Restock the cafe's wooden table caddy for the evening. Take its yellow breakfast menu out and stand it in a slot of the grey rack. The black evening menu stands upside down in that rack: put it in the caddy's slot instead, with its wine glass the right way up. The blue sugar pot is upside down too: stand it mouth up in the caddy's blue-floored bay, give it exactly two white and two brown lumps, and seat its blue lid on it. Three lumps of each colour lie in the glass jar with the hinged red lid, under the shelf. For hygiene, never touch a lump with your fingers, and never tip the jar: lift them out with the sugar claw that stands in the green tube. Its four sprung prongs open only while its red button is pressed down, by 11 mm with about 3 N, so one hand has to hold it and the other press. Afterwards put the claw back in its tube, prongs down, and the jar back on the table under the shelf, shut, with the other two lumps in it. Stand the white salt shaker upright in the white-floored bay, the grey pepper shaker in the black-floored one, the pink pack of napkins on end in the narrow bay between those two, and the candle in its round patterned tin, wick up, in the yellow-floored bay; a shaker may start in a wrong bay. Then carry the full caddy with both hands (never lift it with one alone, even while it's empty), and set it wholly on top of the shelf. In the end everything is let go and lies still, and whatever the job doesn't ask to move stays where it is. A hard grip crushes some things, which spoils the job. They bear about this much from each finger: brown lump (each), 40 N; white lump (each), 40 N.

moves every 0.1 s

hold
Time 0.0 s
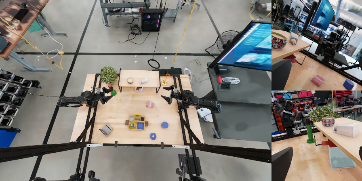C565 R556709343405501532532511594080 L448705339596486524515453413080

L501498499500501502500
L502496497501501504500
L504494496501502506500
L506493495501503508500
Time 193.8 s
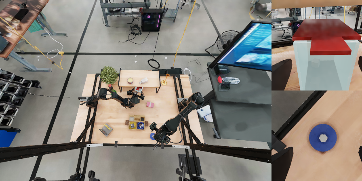C565 R540739254474594477432499573079 L505742364535514593594499465079

L495498487
L495498486
L497495487
L498493488499499500500
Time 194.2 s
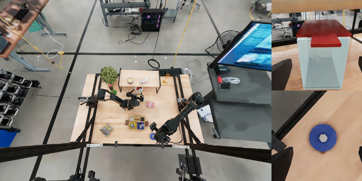C565 R540739254474594477432499573079 L503741359535514593594499465079

L499492490
L499491490
L498491489499500501500
L499490489
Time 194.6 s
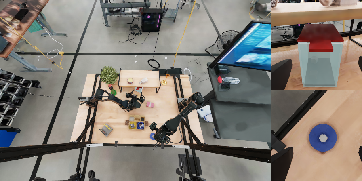C565 R540739254474594477432499573079 L503737355534515593594499466079

L499488491
L499488492499501501500
L500487494498501501500
L501488495497501501500
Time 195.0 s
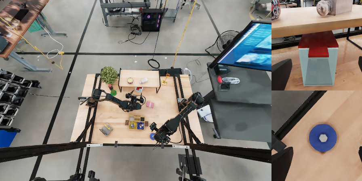C565 R540739254474594477432499573079 L502733353534517593594499466079

L503487497497500501500
L503487498496500502500
L503487500495501502500
L502486502494501502500
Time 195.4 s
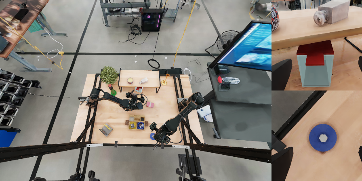C565 R540739254474594477432499573079 L504727352534524591594499465079

L502487504494501503500
L502488505494500504500
L501488506493500503500
L500487507492500503500
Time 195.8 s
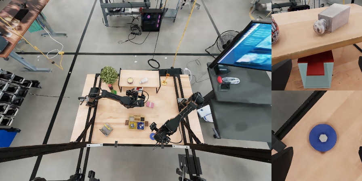C565 R540739254474594477432499573079 L504722354533532589594501465079

L499489508492499503500
L498490507492499503500
L497490508492499503500
L496490508492499503500
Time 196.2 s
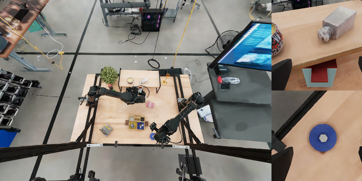C565 R540739254474594477432499573079 L504718357530543585594501467079

L495491508492499503500
L494491508491499503500
L494491508491498503500
L493491508491498503500
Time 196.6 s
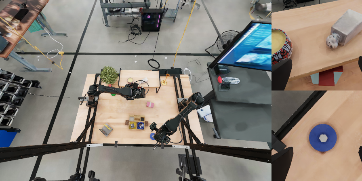C565 R540739254474594477432499573079 L501713361525555580595501470079

L492492507492498502500
L492493507492498502500
L491493507492498502500
L491492506491498502500
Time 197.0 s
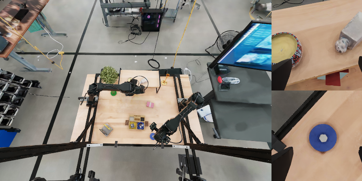C565 R540739254474594477432499573079 L498710364521565573596500473079

L490493505491498502500
L489493504492498502500
L489493504492498502500
L489493504492498502500
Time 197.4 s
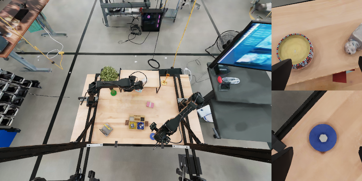C565 R540739254474594477432499573079 L494707366516573566597500476079

L489492503492498501500
L488492502492498501500
L488493502493497502500
L488493502493497501500
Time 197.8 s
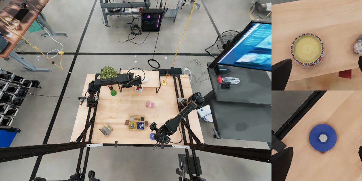C565 R540739254474594477432499573079 L490704367513579559598499479079

L488493501493498501500
L488494500493498501500
L488493500493498501500
L490494499494498501500
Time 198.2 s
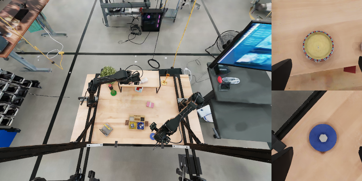C565 R540739254474594477432499573079 L485701367510585551599499483079

L494497499496498500500
hold
hold
hold
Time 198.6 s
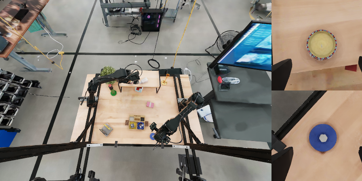C565 R540739254474594477432499573079 L484700367509587549599498485079

hold
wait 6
R500506500500500500461
R499511500499500500461
R499520500500500500473
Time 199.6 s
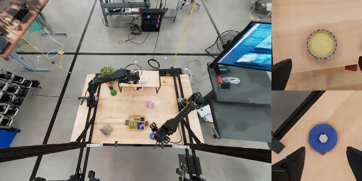C565 R540742254473593476432499573046 L484700367509587549599498485079

R498525499500500500492
R496527497
R493527495
R494523494
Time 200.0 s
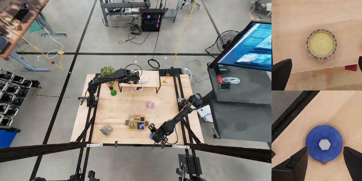C565 R539751253474593476432499573042 L484700367509587549599498485079

R495519496
R497513497
R497509497
R499505499500500500466
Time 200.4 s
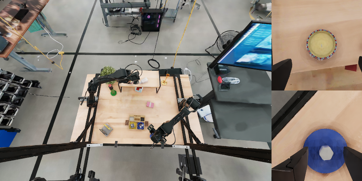C565 R537757252474594476432499573042 L484700367509587549599498485079

R500501499500499500466
R500500499500500500479
R499499500500500500493
R499499500500500500493
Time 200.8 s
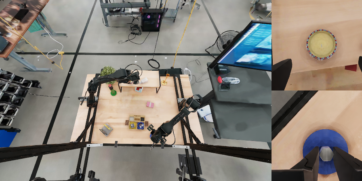C565 R537757252474594476432499573016 L484700367509587549599498485079

R499499500500500500493
R500494500
R500490500
R500483500
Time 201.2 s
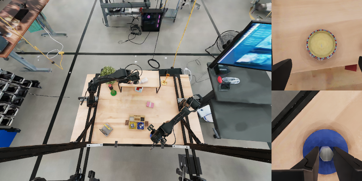C565 R537756252474594477432499573016 L484700367509587549599498485079

R500478500
R500474500
R501473500
R501476500
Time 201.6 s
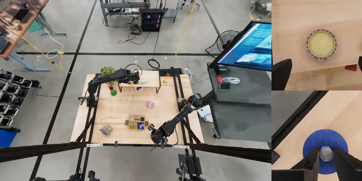C565 R537745252474594477432499573016 L484700367509587549599498485079

R501480500
R500489500
R499496500
hold
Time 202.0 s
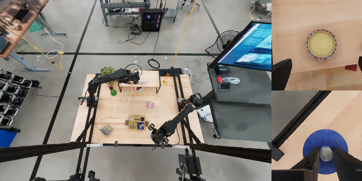C565 R537741252474594477432499573016 L484700367509587549599498485079

hold
R491500505499502500490
R469501520500508500490
R444501538500515500490
R433501552500519500490
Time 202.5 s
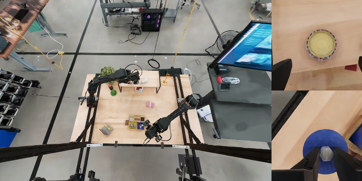C565 R522742262471594480443500582016 L484700367509587549599498485079

R439502555500518501490
R460502541500513501490
R484502518500505500490
R497501503
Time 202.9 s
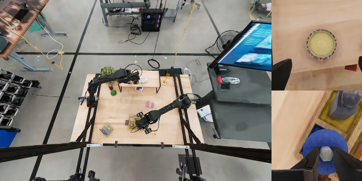C565 R509743275468593485456499590016 L484700367509587549599498485079

hold
hold
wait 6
R500503500
R500506499499500499490
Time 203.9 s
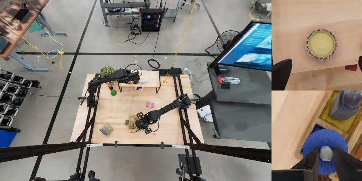C565 R509743275468594485455499590016 L484700367509587549599498485079

R501507500
R500505500
R500505500
R500504500
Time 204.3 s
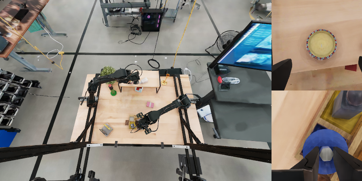C565 R509745275469594484455500589016 L484700367509587549599498485079

R500505501
R500506501
R500505501
R500502500
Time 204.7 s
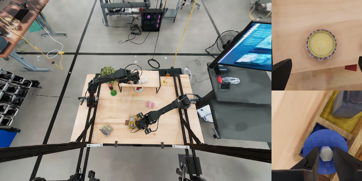C565 R509747275469594484455500589016 L484700367509587549599498485079

hold
hold
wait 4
R501501500500500500514
R500500501500500500514
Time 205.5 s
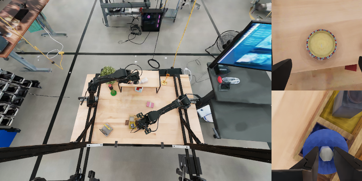C565 R509747275469594484455500589017 L484700367509587549599498485079

R500500500500500500511
hold
hold
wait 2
R501495500
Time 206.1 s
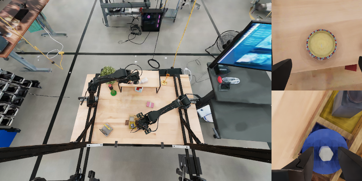C565 R509747275469594484455500590028 L484700367509587549599498485079

R502490501
R503485501
R503482501
R502488501
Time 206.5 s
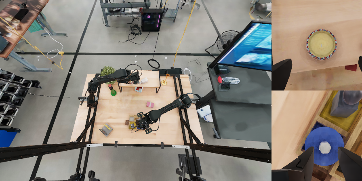C565 R510742275469594484455500590028 L484700367509587549599498485079

R501495500
R500500500
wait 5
R500500501
R501500505500502501500
R503500509500504502500
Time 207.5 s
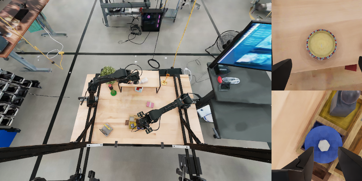C565 R511741276468593484456500590028 L484700367509587549599498485079

R504500515501506504500
R506500519501508506500
R509501523500509507500
R512503527500511507500
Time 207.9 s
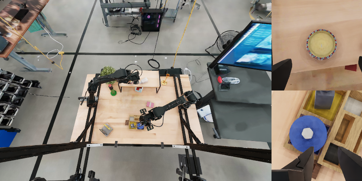C565 R513741283460591488465497594028 L484700367509587549599498485079

R514504529500512508500
R516504531500513509500
R520505533500514510500
R523507534500514510500
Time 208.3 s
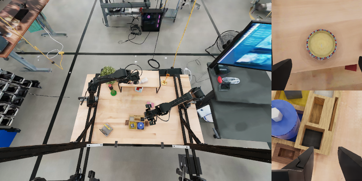C565 R521743297446584498485493599028 L484700367509587549599498485079

R525508535499515510500
R527509534499514511500
R528510533499514511500
R528511532499514510500
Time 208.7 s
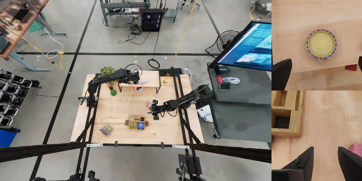C565 R532746310435575508505493600028 L484700367509587549599498485079

R528511529498513509500
R527510527498512509500
R526511524498510508500
R523510520499509507500
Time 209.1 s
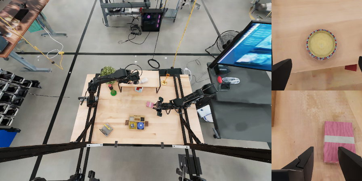C565 R542750320428567517521497598028 L484700367509587549599498485079

R519508516499508506500
R513505511499506504500
R507503506499503503500
R503501502
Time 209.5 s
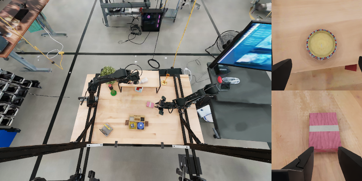C565 R547752324426564521528500596028 L484700367509587549599498485079

hold
hold
hold
hold
R500500501500500500540
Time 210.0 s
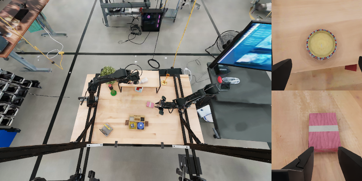C565 R547752324426563522528500596034 L484700367509587549599498485079

R500500500500500500540
R500500500500500500532
R500500500500500500513
hold
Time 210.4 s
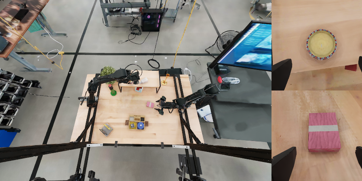C565 R547752324426563522528500596072 L484700367509587549599498485079

hold
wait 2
R496504501
R493508502
R489512504500499500500
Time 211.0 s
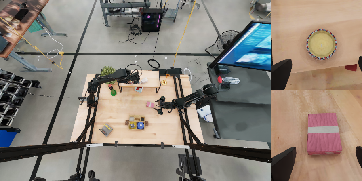C565 R546753325425563522528500596072 L484700367509587549599498485079

R486514504
R486513504
R487510503
R490507503
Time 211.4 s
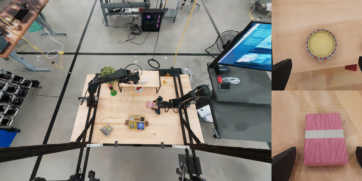C565 R540758326426563521528500596072 L484700367509587549599498485079

R493505502
R496502501500499500468
R499501500500500500468
R500500500500500500479
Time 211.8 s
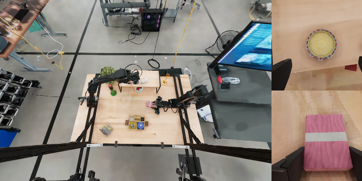C565 R539759327425563521527500596050 L484700367509587549599498485079

R500501500500500500492
R500501500500500499492
R501501500500500499492
R500494500
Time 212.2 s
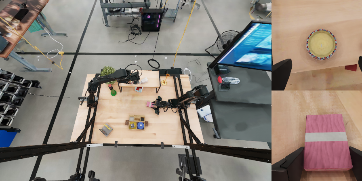C565 R539759327426564521527500596050 L484700367509587549599498485079

R500488501
R500480500
R499474500
R500470500
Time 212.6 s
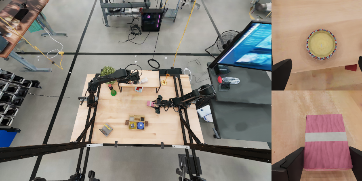C565 R539751327426564521527500596050 L484700367509587549599498485079

R500468500
R500466499
R500466499
R500467500
